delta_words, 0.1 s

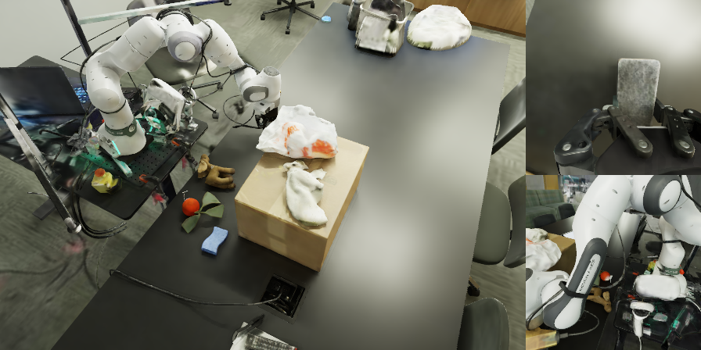R 32 1281 1289, -1 100 0, 100 1 9, 51. Camera 1341, 0 79 62, 100 0 0

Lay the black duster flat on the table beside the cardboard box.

R left 42 up 11 near 38 cw 8 tipright 1 close 40
